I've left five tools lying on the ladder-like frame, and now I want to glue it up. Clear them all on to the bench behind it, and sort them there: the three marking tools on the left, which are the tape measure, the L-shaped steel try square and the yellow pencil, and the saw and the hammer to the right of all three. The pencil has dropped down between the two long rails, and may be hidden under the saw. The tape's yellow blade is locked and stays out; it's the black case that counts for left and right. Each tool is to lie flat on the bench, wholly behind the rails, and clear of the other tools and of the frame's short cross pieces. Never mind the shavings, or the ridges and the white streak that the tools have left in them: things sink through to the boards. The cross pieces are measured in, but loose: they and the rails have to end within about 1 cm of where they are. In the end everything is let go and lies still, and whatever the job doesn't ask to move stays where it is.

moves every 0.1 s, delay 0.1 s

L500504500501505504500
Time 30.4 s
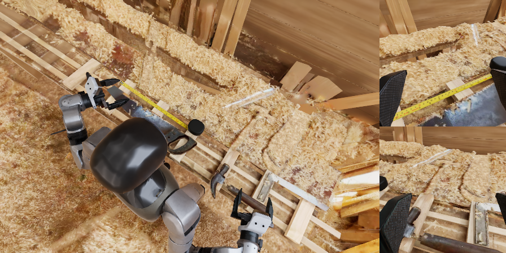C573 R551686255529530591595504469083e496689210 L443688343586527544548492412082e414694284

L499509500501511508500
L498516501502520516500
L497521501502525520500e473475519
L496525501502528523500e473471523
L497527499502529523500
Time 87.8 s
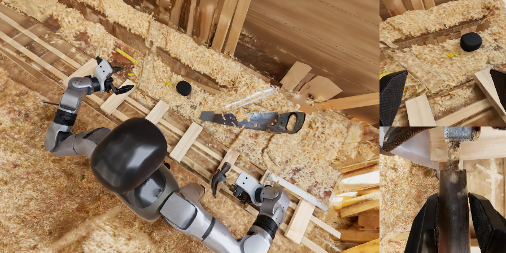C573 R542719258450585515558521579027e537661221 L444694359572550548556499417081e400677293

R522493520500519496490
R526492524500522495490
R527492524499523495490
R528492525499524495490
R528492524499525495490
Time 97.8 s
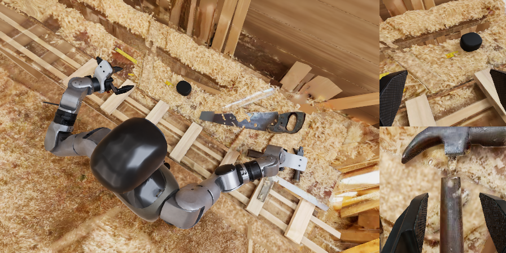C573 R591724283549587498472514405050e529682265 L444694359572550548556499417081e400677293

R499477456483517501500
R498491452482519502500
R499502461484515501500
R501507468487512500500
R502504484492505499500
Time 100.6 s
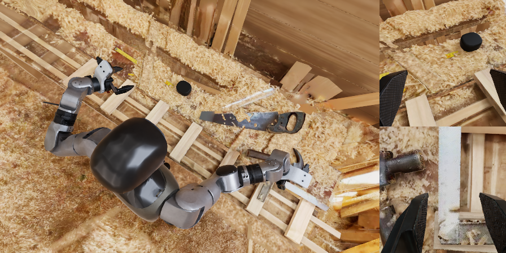C573 R589723265540585465449489415050e530682265 L444694359572550548556499417081e400677293

R503494501
R502496500
hold
hold
hold
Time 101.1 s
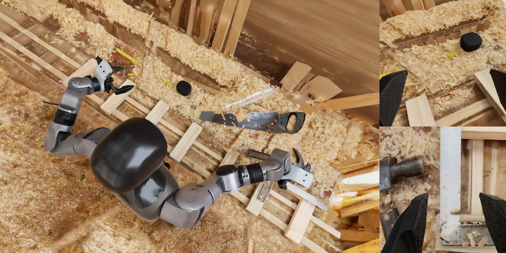C573 R590722264542584465448490415050e530682265 L444694359572550548556499417081e400677293

hold
R500504501
R500508500
R500513500
R499515498
R499514497
R500511497
R500508497
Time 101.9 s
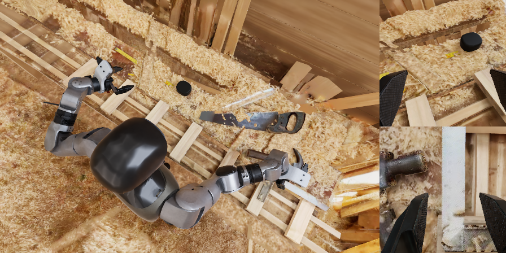C573 R590726265542584465448490415050e530682264 L444694359572550548556499417081e400677293

R500508497
R500508497
R499509497
R499509497
R499507497
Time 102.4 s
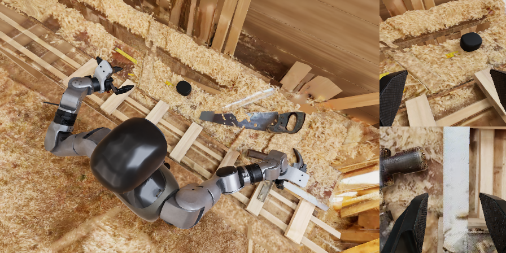C573 R590729265542584465448491415050e530682264 L444694359572550548556499417081e400677293

R499505497
R500503496
R500502497
R500502497
R499502497
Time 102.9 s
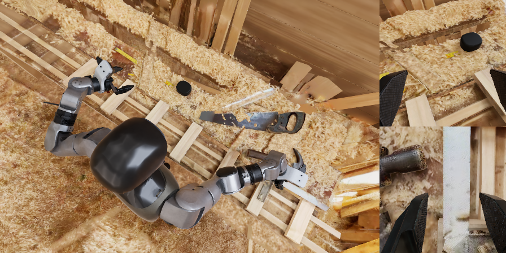C573 R590730265542584465448490415050e530682263 L444694359572550548556499417081e400677293

R500501497
R500501498
R499502498
R499502498
R499502499
R499502499
R499502499
R499502499
R499502499
R499502499
R499502499
R499502498
R499502498
hold
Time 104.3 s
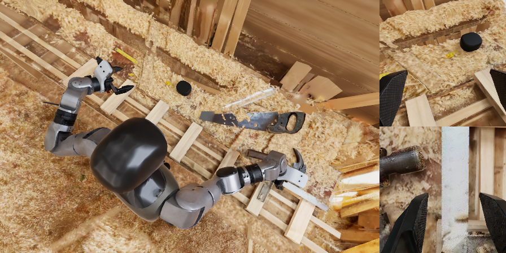C573 R590730264542584465448490415050e530683263 L444694359572550548556499417081e400677293

hold
hold
R500501500499500500460
R500500500499500500460
R500500500499500500463
R501499500500500500475
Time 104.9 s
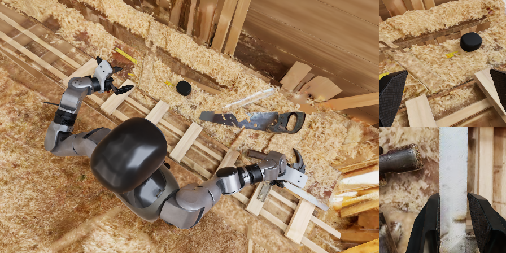C573 R589731264541584464448489415026e530683263 L444694359572550548556499417081e400677293

R501499500500500500475
R501499500500500500475
R501495501
R501490501
R502484502
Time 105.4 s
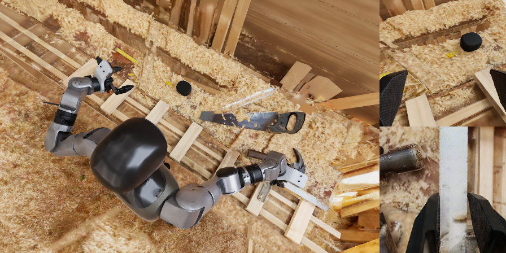C573 R589730264541584464449488415026e530682263 L444694359572550548556499417081e400677293

R502479504
R502480505
R501482505
R501489504
R501493504
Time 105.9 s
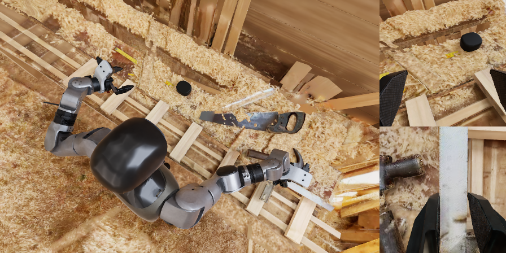C573 R590723264541583463449487415026e530682264 L444694359572550548556499417081e400677293

R501497504
R501497504
R501498504
R501498504
R501498504
R501497504
R501497503
R501498502
R501498502
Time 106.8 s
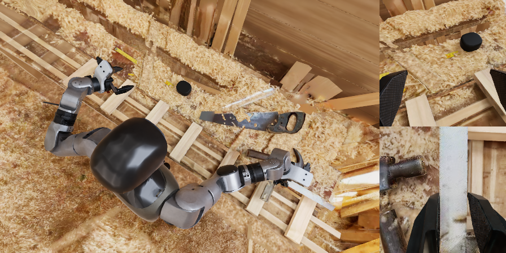C573 R590723264541583463449488415026e530681265 L444694359572550548556499417081e400677293

R500499502
R500499502
R500499502
R500499502
R500499502
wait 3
R498497508501495499490
R495494516502491498490
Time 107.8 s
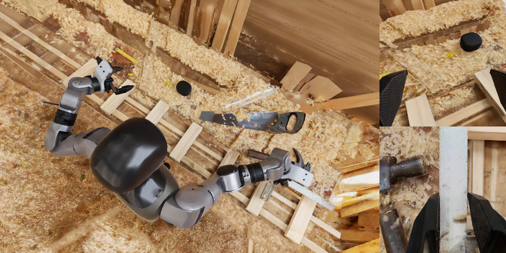C573 R590722265542584465449490415026e529682265 L444694359572550548556499417081e400677293

R491490529502482498490
R489488536502478497490
R487486541502474496490
R486486542503473496490
R484487544503472496490
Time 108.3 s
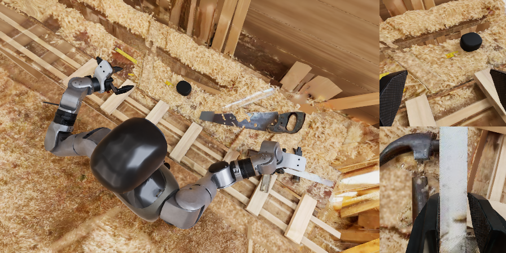C573 R585718280553583483477495403026e524685268 L444694359572550548556499417081e400677293

R482489546502470496490
R477494550501467494490
R473497552500464493490
R468499554500462492490
R466499554500462492490
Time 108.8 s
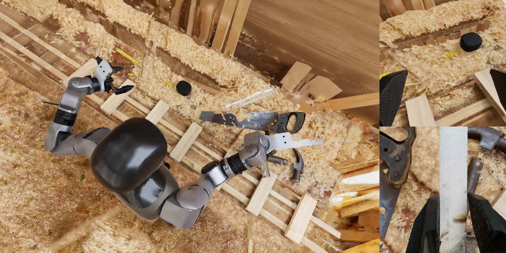C573 R576715300562578512523497403026e520688268 L444694359572550548556499417081e400677293

R463500552499462492490
R461501549498462492490
R460500545497462491490
R458501542497462492490
R454502539496462492490
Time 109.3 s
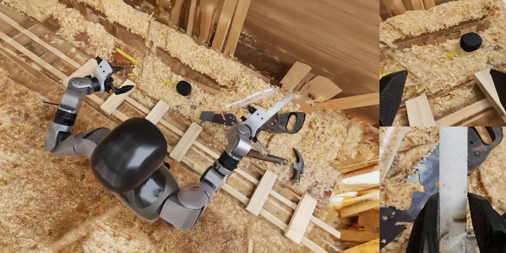C573 R561714321554571544572488431026e521689265 L444694359572550548556499417081e400677293

R452503536496463493490
R452501534496464492490
R452499532496464492490
R451500528496465493490
R452501524495465493490
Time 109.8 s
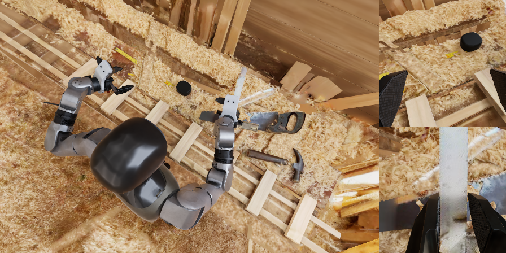C573 R541715334533571562594477477026e524686266 L444694359572550548556499417081e400677293

R450503521494465494490
R449502519494465495490
R450503516495467496490
R452503515495469496490
R457507512496473498490
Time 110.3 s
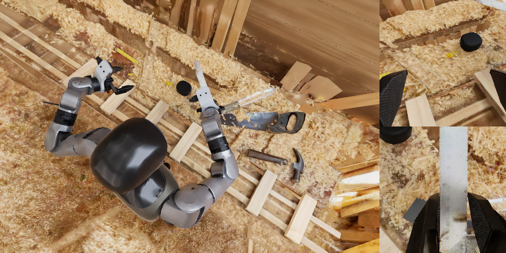C573 R517717343500576565588469536026e526678273 L444694359572550548556499417081e400677293

R459508510496476499490
R463510508497478501490
R465509508497479501490
R467510509498481501490
R469511509498482501490
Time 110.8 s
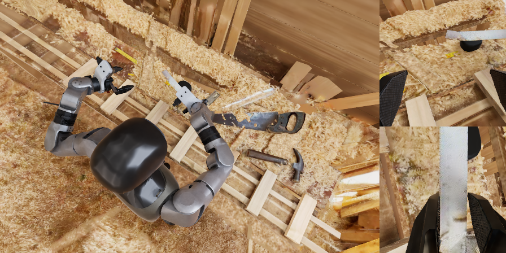C573 R499722345478581554568473568026e522675279 L444694359572550548556499417081e400677293

R478515508499487501490
R487519508500492501490
R497522507501497501490
R501525506
R503519504
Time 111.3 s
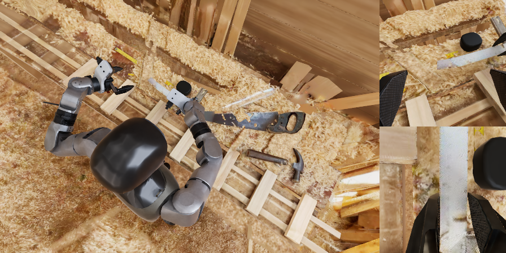C573 R492730346471582549558475578026e515676283 L444694359572550548556499417081e400677293

R502513504
R502506503
R500503502
hold
hold
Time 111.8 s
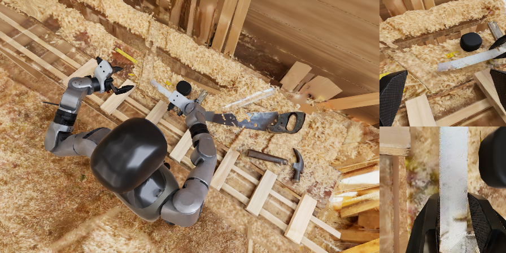C573 R493735347471582549558474577026e511677284 L444694359572550548556499417081e400677293

hold
R499499501
R499498501
hold
hold
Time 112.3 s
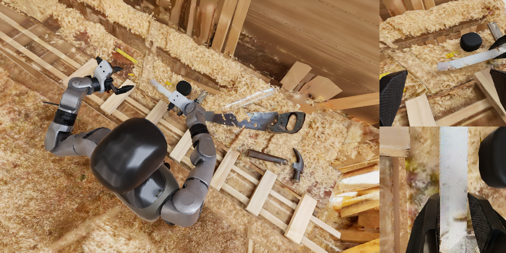C573 R492735347470581550558474577026e511678283 L444694359572550548556499417081e400677293

hold
hold
R500500500500501500515
R500500500500501500515
R501500500500500500513
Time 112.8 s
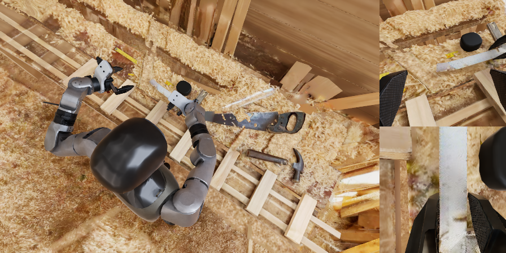C573 R492734348470581550559474577037e511678283 L444694359572550548556499417081e400677293

R502502499
R502502499
R503502499
hold
R501494499
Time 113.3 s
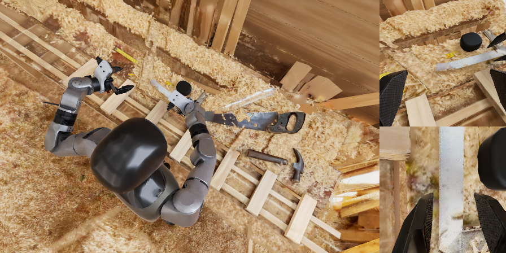C573 R492735348470581550559474577039e511677283 L444694359572550548556499417081e400677293

R501486499
R505474495500502500500
R509465492500504502500
R520461479501508505500
R527459470502511508500
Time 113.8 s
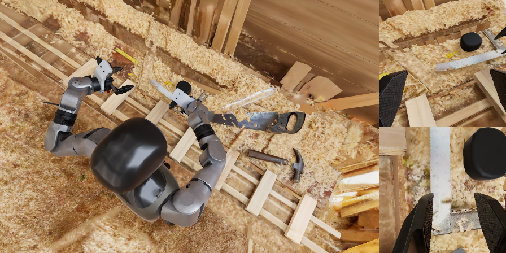C573 R497725345472581552562474574039e521676277 L444694359572550548556499417081e400677293

R537459461503514510500
R537458458504515511500
R538460454506516512500
R537462451507517512500
R537466448509519512500
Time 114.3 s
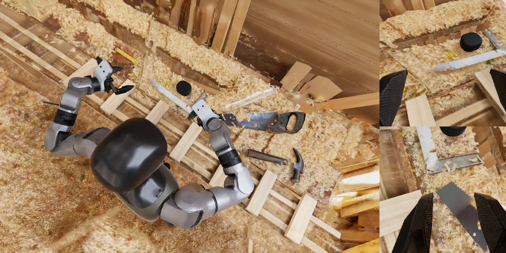C573 R515712327476576561580480557039e536675257 L444694359572550548556499417081e400677293

R536468446511520512500e498504422
R537470445513521512500e486499418
R539466447515521511500
R542463449516521509500
R541462450516520509500
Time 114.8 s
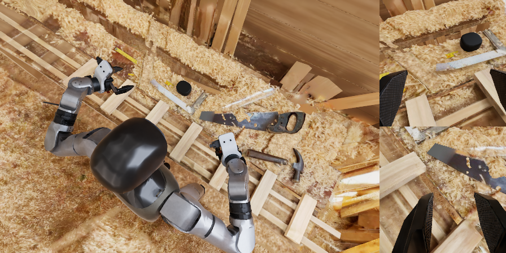C573 R532705296487564576598495521039e532674221 L444694359572550548556499417081e400677293

R538465460515517506500
R534470467512515504500
R522480482508509502500
R511490491503504501500
R504496498
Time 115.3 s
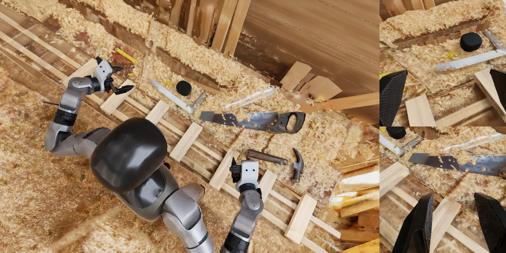C573 R543695284498551586600500502039e521670206 L444694359572550548556499417081e400677293

R501500497
R501500497
R501501497
R500501497
R500502497
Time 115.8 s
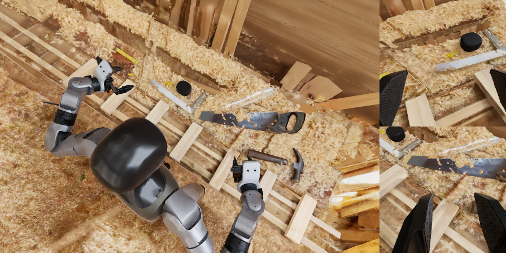C573 R543695284498551586600500502039e521670206 L444694359572550548556499417081e400677293

R500502497
R500502497
R500502497
R500502497
R500501498
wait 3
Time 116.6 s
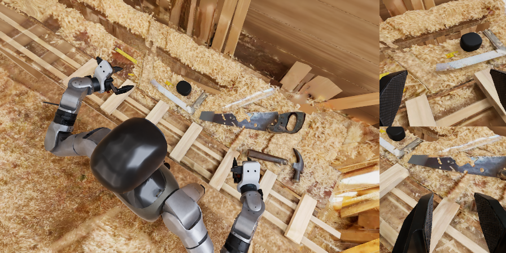C573 R543695283498552586600501502039e521669206 L444694359572550548556499417081e400677293

hold
hold
hold
hold
hold
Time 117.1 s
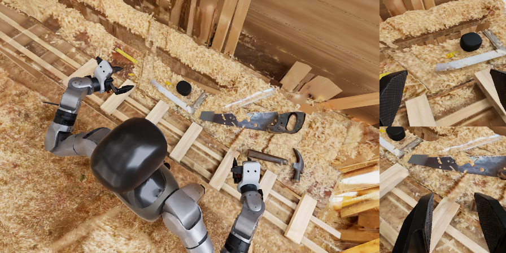C573 R543695283498552586600501502039e521669206 L444694359572550548556499417081e400677293

hold
hold
hold
hold
hold
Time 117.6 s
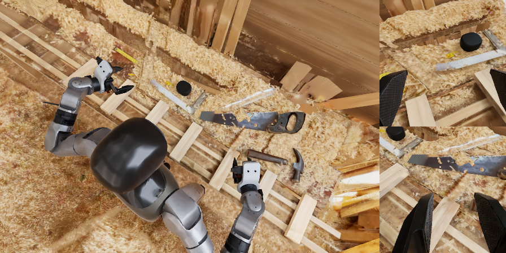C573 R543695283498552586600501502039e521669206 L444694359572550548556499417081e400677293

done
